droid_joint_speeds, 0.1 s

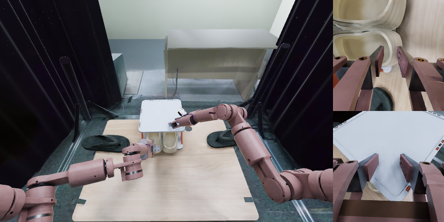R joints -59 105 98 -72 16 60 -34, 629 -35 186, 52 48 -71, 67 -74 -1, 40. L joints -111 -107 146 -65 21 65 10, 551 74 64, 57 -16 -81, -82 -4 -57, 24. Torso joints 54. Base. Camera 58 3 789, 74 0 -68, 0 -100 0

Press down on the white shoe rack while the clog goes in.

[0.06, 0.00, 0.00, -0.08, -0.01, 0.16, 0.03, 0.51, 0.21, -0.09, -0.18, -0.35, 0.20, 0.26, 0.37, 0.70, 0.000, 0.000, 0.000, 0.00]
